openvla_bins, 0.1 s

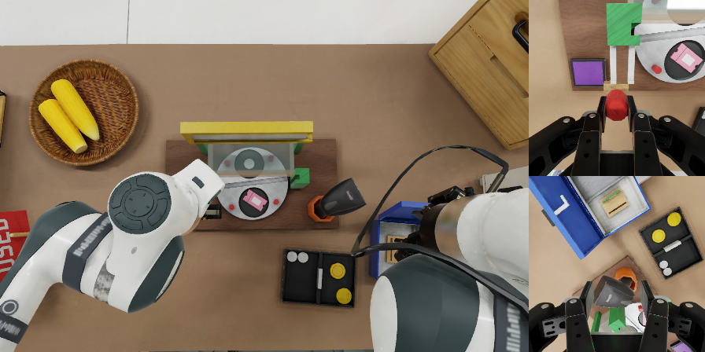R 241 88 558, 1 13 99, -59 80 -10, 52. L -150 81 722, -3 15 99, 100 -1 3, 26. Camera 870, -1 -13 -99

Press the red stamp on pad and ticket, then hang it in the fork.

128 128 128 128 128 128 152 128 128 128 128 128 128 0
